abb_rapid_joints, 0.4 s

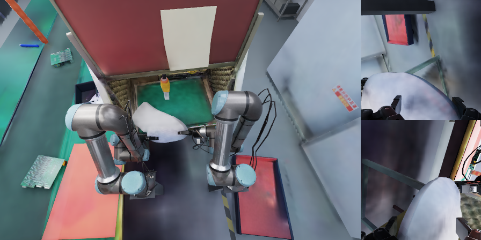R joints 84 -48 152 -207 -27 -6, 354 32 14, 20 88 -44, -26 48 84, 88. L joints 87 -57 157 -212 -134 -4, 326 233 5, 23 -71 -67, 24 70 -67, 78. Camera -94 49 1081, 47 -2 -88, -6 -100 -1
T_ROB_R: MoveAbsJ [84.3,-47.9,151.6,-207.5,-27.0,-5.8], vmax, fine, tool0;
T_ROB_R: g_MoveTo 87.6;
T_ROB_L: MoveAbsJ [86.6,-57.3,156.7,-211.7,-134.0,-4.1], vmax, fine, tool0;
T_ROB_L: g_MoveTo 77.8;

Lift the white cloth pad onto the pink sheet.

T_ROB_R: MoveAbsJ [84.3,-47.9,151.6,-207.6,-27.1,-5.8], vmax, fine, tool0;
T_ROB_R: g_MoveTo 46.4;
T_ROB_L: MoveAbsJ [86.5,-57.4,156.6,-211.5,-134.0,-4.2], vmax, fine, tool0;
T_ROB_L: g_MoveTo 36.4;
